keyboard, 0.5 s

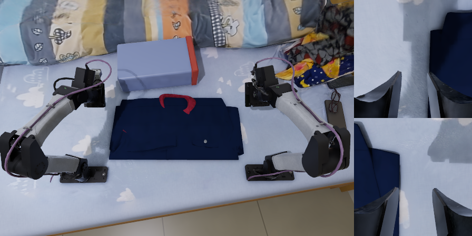R 318 862 499, -1 85 53, 100 -1 3, 44. L -361 859 502, 1 84 54, 100 1 -3, 33. Camera 983, -2 90 44, 100 2 0

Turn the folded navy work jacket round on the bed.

R> a17 f27 w4 i1 x9 L> d18 f28 w6 i1 x12
